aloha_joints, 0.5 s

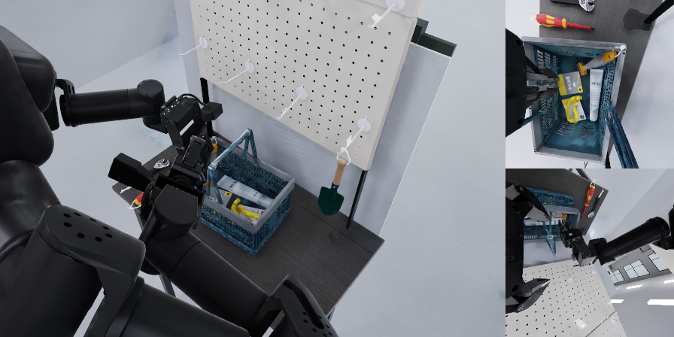R joints -41 -51 83 -153 11 62 -1, 357 4 364, 70 62 -35, 53 -12 84, 106. L joints -40 27 -52 -76 132 43 73, 455 86 157, 6 -20 -98, 22 -95 21, 8. Camera 3 -508 1013, 49 45 -75, 67 -74 0
[-0.696, 0.471, -0.912, -1.326, 2.299, 0.749, 1.278, 0.08, -0.707, -0.889, 1.447, -2.666, 0.186, 1.081, -0.024, 0.99]

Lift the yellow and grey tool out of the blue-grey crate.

[-0.688, 0.382, -0.929, -1.136, 2.235, 0.688, 1.169, 0.79, -0.707, -0.889, 1.447, -2.666, 0.186, 1.081, -0.024, 1.00]
